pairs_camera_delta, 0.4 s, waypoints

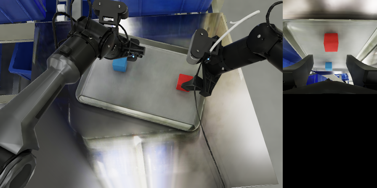R 134 -57 652, -51 19 84, -28 88 -38, 76. L -64 -122 661, 11 -9 99, -98 -17 9, 75. Camera 653, 0 -41 -91

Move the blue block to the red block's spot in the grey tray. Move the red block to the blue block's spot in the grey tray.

R: position x=-6 y=+24 z=+48 rotation rx=-1.2 ry=+0.8 rz=-0.6 grip=-14 | L: position x=-1 y=+26 z=+68 rotation rx=-1.4 ry=-0.8 rz=+0.0 grip=-14
